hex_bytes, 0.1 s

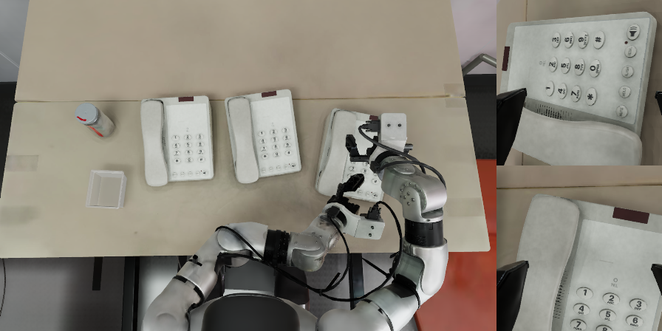R 267 734 231, -2 73 69, 100 4 -1, 84. L 246 782 116, 60 56 56, -3 72 -69, 85. Camera 863, 0 97 22, 100 0 0

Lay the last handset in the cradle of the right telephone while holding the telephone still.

8008008008008008000007FC7FF7FE800800800000
